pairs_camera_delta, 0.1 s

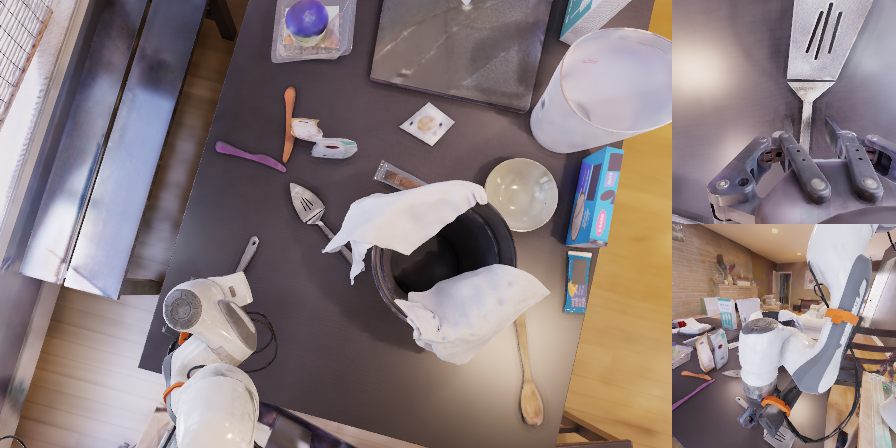R -245 154 1398, 5 3 100, -91 -42 6, 42. Camera 1431, 0 -11 -99

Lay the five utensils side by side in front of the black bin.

position x=-3 y=-1 z=+6 rotation rx=+0.6 ry=-0.5 rz=+0.6 grip=+4
